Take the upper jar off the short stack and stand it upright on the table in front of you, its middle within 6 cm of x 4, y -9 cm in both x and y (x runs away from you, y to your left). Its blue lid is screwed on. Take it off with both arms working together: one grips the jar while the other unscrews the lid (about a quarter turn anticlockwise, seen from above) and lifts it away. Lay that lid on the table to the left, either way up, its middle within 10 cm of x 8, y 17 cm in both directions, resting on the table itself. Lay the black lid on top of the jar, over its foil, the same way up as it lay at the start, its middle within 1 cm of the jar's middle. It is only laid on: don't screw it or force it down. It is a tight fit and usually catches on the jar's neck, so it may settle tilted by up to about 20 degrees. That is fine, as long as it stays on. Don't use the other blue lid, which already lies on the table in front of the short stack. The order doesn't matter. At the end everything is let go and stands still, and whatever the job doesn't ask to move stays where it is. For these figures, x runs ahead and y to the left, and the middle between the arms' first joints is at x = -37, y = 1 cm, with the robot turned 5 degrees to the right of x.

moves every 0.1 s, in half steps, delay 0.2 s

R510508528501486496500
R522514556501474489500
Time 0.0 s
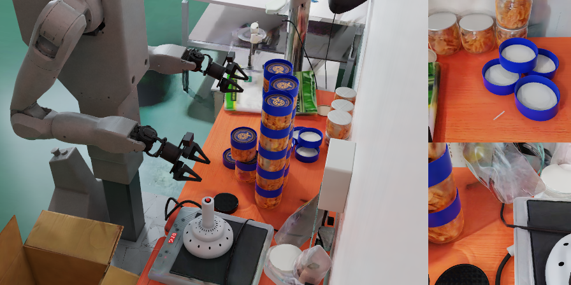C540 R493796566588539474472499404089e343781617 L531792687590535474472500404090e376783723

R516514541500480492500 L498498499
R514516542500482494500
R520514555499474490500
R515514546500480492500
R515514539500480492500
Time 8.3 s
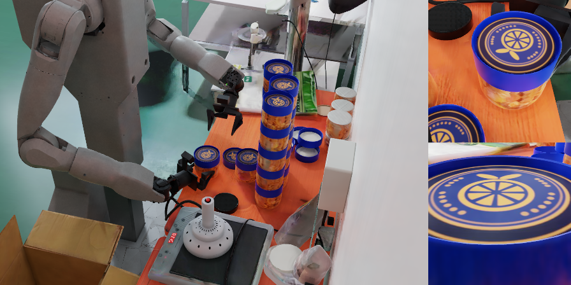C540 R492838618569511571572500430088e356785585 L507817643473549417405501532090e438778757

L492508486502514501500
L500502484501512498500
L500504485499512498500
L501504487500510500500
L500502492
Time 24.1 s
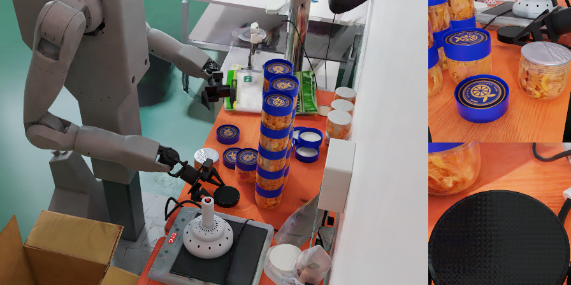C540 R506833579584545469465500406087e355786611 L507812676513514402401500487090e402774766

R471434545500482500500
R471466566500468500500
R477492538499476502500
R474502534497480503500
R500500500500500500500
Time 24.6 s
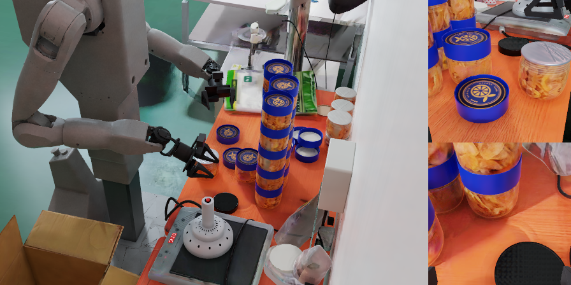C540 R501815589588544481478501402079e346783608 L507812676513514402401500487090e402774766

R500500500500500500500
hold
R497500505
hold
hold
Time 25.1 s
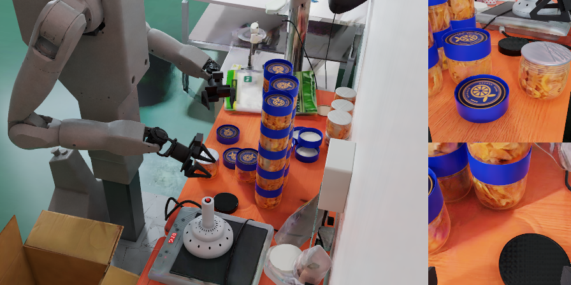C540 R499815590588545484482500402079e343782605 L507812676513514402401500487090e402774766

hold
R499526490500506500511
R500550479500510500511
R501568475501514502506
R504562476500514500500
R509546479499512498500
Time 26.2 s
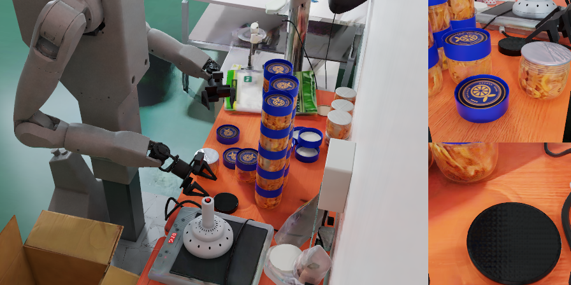C540 R499833584585545473470500405089e347784610 L507812676513514402401500487090e402774766

R504512491
R504512493500504500500
R504512493499504498500
R502512493499506498500
R503508495
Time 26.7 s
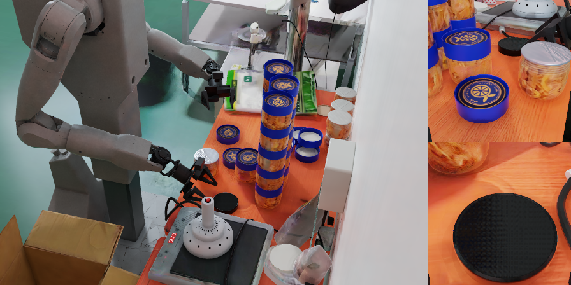C540 R499837582585545471468500405089e349784611 L507812676513514402401500487090e402774766

R504502499
R504498499
R504498499
hold
hold
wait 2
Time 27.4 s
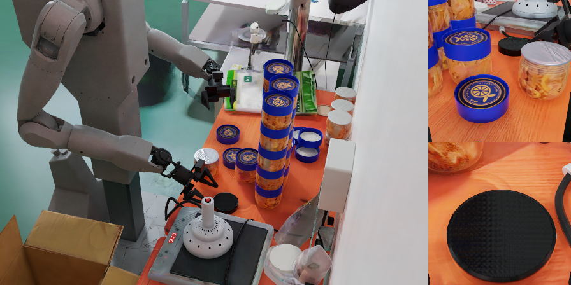C540 R500838581584544469466500406089e350785612 L507812676513514402401500487090e402774766

hold
R507510494
R514520490
R516524491
R515520494
R510514499
R510508499
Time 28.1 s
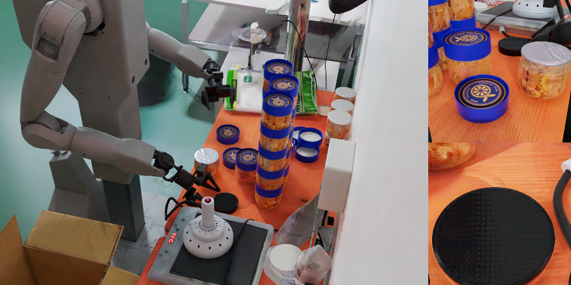C540 R502842579584544468465499406089e353786611 L507812676513514402401500487090e402774766

R514504498
R512502499
R512500499
R512502497
R513502496
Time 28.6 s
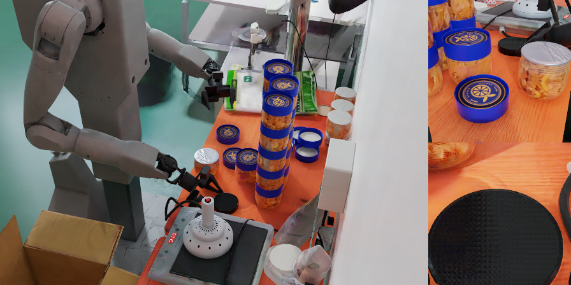C540 R504844578584544468465499406089e356787611 L507812676513514402401500487090e402774766

R512500497
R506500500
hold
R499502502
hold
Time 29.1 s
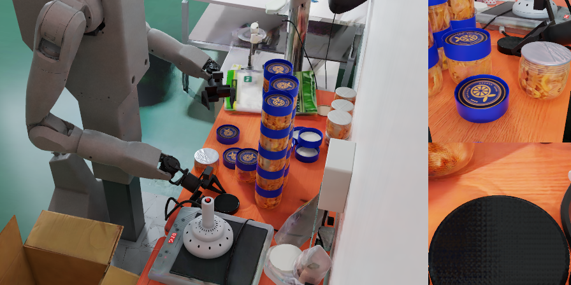C540 R507843577584543468465499406089e358788610 L507812676513514402401500487090e402774766

hold
R499500502501500502491
R499500502501500502491
R500500500500500500493
R500500500500500500493
R500500500500500500493
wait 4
R498488501
R498478501
R498482501
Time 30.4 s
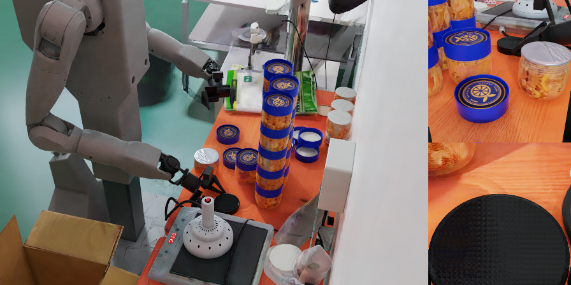C540 R507843578584544468465499406088e358787610 L507812676513514402401500487090e402774766

R500492500
hold
hold
R496476501
R492452502
R488418503
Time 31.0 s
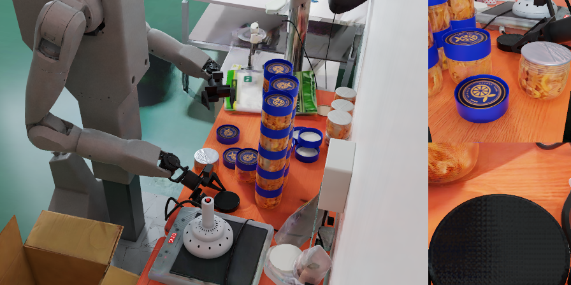C540 R507840578584544469465500406088e357787610 L507812676513514402401500487090e402774766

R486402502
R482402516499496498490
R477410529499492498490
R470444550500480500504
R470472564500468500500
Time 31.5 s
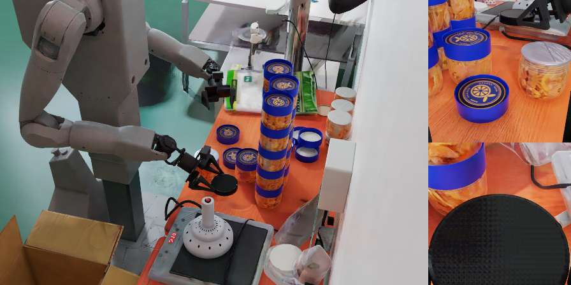C540 R504820580585544470466500406088e351785611 L507812676513514402401500487090e402774766

R477494538499478502490
R478502533497482503490
R477500552498476501504
R483494557499476498500
R476500548496476499490
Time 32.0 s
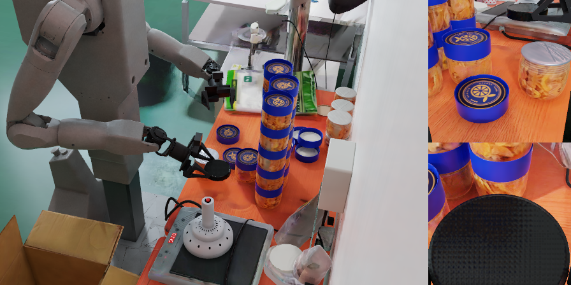C540 R498815593588545487486501401088e342781604 L507812676513514402401500487090e402774766

R474500555496472499490
R478496548498476499504
R480500541498480501500
R484500538498482501490
R486496537498484499490e492494486
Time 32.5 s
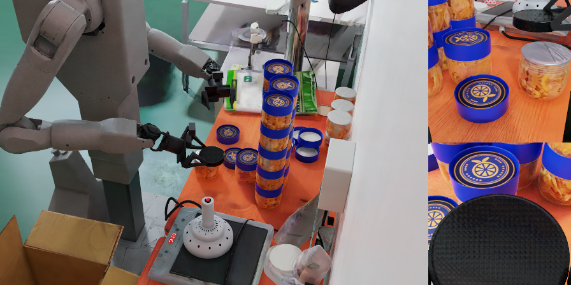C540 R493815607589545507508501400088e337778595 L507812676513514402401500487090e402774766

R489498528498486499504
R491498521499490498500
R494504516499492498490
R496506509498494499490
R495510512498494501504
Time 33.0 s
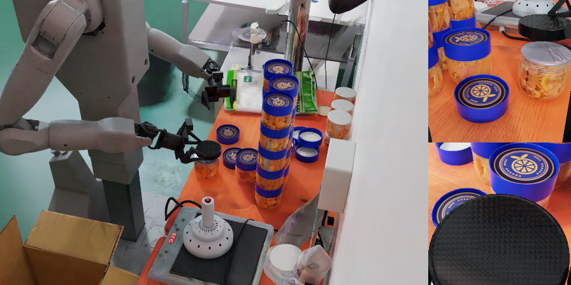C540 R490814615588544517519501402088e335777592 L507812676513514402401500487090e402774766

R496512509
R496512509498494501490
R496512509499494498490
R499506504499496498504
R500504500
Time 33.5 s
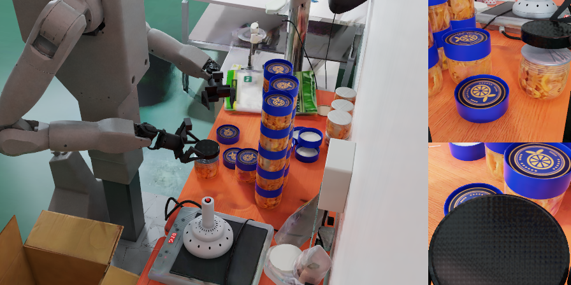C540 R489816618587544521523501403087e335777590 L507812676513514402401500487090e402774766

hold
R500500500498498501490
hold
R502500499498500499504
hold
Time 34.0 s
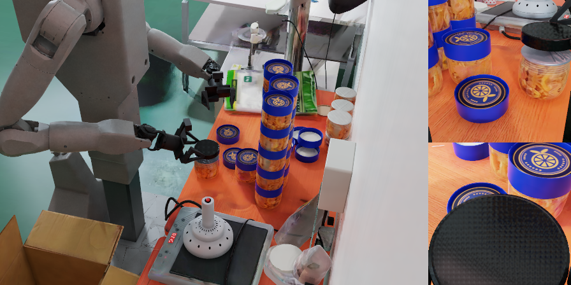C540 R489817619587544522525501403087e335777590 L507812676513514402401500487090e402774766

hold
R500502500500500500490
hold
R498506499500500500504
R497510497
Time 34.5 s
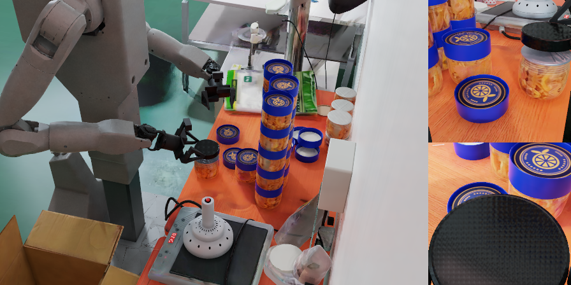C540 R489817619587544522525500403087e335777589 L507812676513514402401500487090e402774766

R497510497
R498510499500500500490
R498510501
R500512500500500500504
R500510500
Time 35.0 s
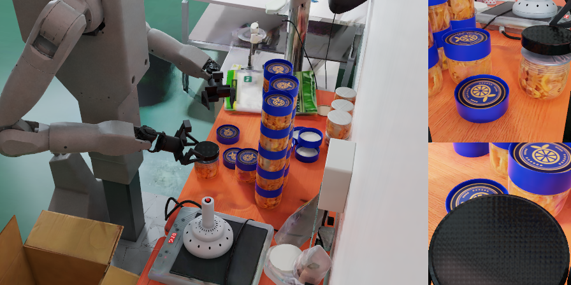C540 R488819618587544522525500403087e335777589 L507812676513514402401500487090e402774766

R500506500
R498504501
R498504501
hold
hold
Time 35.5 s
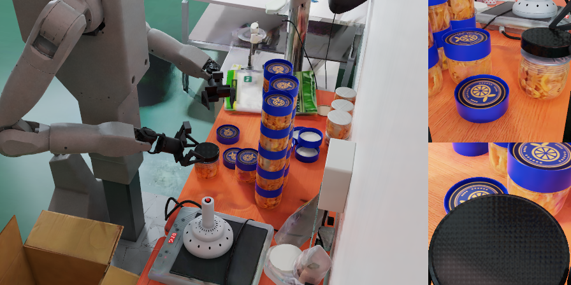C540 R489820618587543522525500403087e335777589 L507812676513514402401500487090e402774766

hold
hold
hold
R500502500501500502514
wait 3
R502496499
R502496499
hold
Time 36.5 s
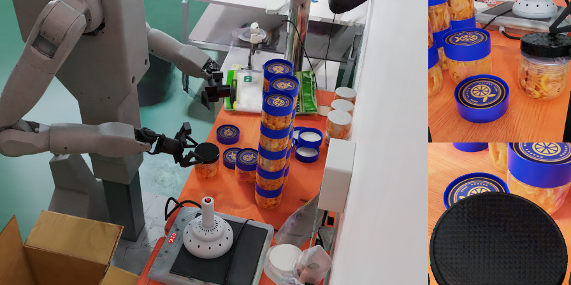C540 R488821618587545522525500403089e335776589 L507812676513514402401500487090e402774766

hold
R484494496
R469490492
R450480491
R444480487
R454478490
R447470490
R438458486
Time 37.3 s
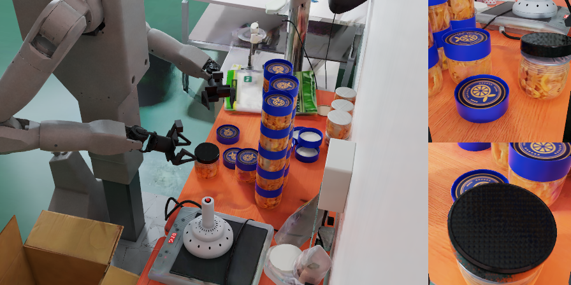C540 R480817617587545523525500403089e328771587 L507812676513514402401500487090e402774766

R454472490
R477494500
hold
hold
hold
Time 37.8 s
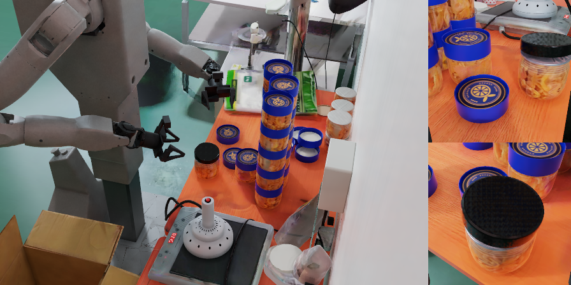C540 R471811614586545523526500403089e319764584 L507812676513514402401500487090e402774766

hold
hold
hold
hold
hold
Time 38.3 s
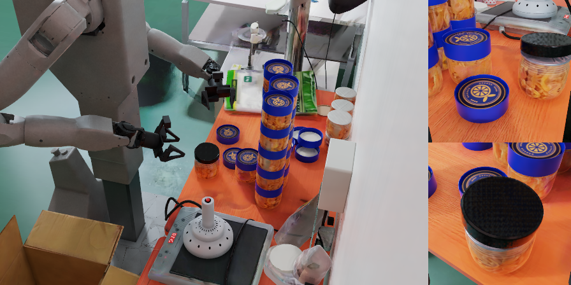C540 R471811614587545523526500403089e319764584 L507812676513514402401500487090e402774766

hold
hold
hold
hold
hold
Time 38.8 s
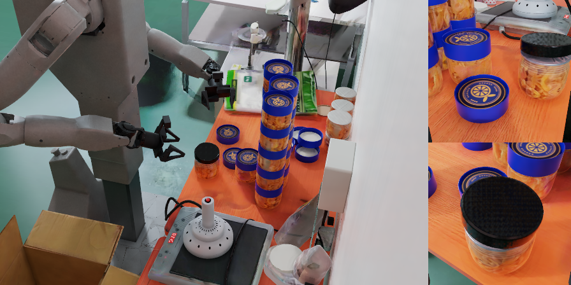C540 R471811614587545523526500403089e319764584 L507812676513514402401500487090e402774766

done
